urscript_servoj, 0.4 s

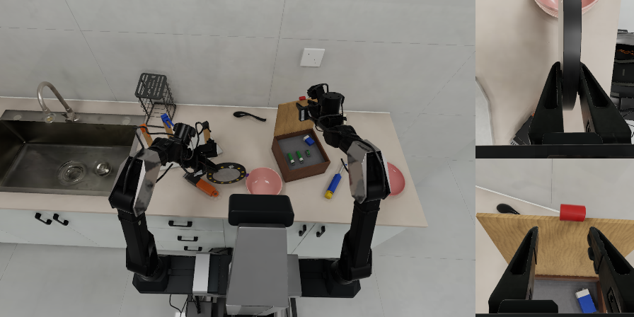R joints 13 122 -94 -4 5 -4, 550 -202 297, 88 29 -38, 32 -95 2, 41. L joints -18 107 -73 31 -39 57, 314 130 200, 9 -69 -71, -99 -12 0, 11. Camera -172 47 1051, 53 0 -85, 2 -100 2
servoj([0.2256, 2.1272, -1.6403, -0.0645, 0.0889, -0.0771]) # right
rq_move(154) # right
servoj([-0.3209, 1.8761, -1.2727, 0.5349, -0.6833, 0.9907]) # left
rq_move(228) # left

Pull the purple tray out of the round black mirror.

servoj([0.2826, 2.0782, -1.6080, 0.0682, 0.1534, -0.2171]) # right
rq_move(151) # right
rq_move(255) # left
